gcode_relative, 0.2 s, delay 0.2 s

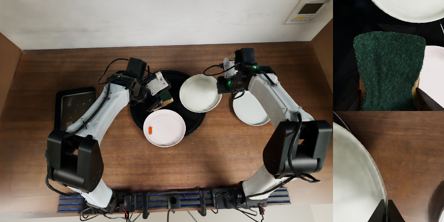R 436 -217 106, 34 15 -93, 11 -99 -12, 3. L 377 55 121, 15 -48 -86, -85 -50 13, 49. Camera 70 27 794, 36 -1 -93, -3 -100 0

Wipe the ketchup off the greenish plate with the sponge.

T1 G91 G1 X-2.7 Y-17.3 Z-0.3 A0.9 B-0.2 C-0.2 S0.0
T2 G91 G1 X-6.8 Y15.9 Z4.0 A0.8 B0.3 C0.2 S42.7
